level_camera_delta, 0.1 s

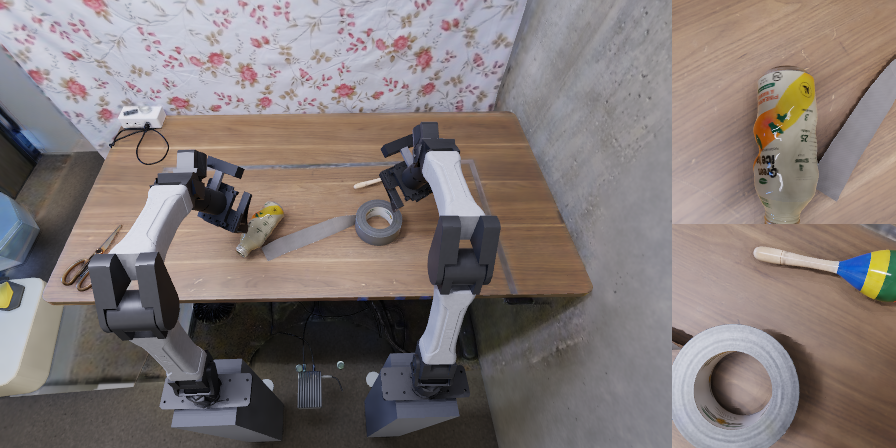R 194 770 572, -21 92 34, 88 1 48, 73. L -261 773 503, 35 85 40, 87 -13 -48, 74. Camera 899, 0 84 55, 100 -1 0

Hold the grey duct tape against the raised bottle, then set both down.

R495515511501501500500 L510510514501499500500
